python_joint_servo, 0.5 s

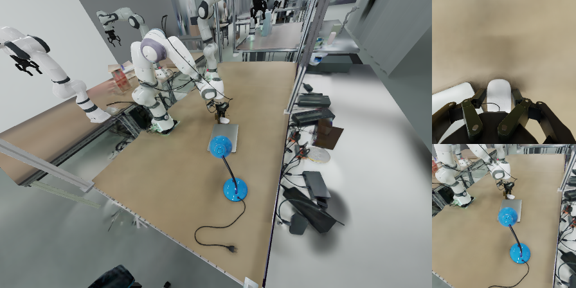R joints 6 24 18 -134 -19 156 -132, 457 231 6, 0 0 -100, 11 99 0, 63. Camera 881 -598 745, -36 56 -75, 90 41 -12
arm.servo_j([0.113, 0.427, 0.318, -2.333, -0.330, 2.719, -2.311])
arm.gripper.move(0.063)

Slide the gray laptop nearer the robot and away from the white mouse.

arm.servo_j([0.101, 0.402, 0.333, -2.342, -0.313, 2.703, -2.324])
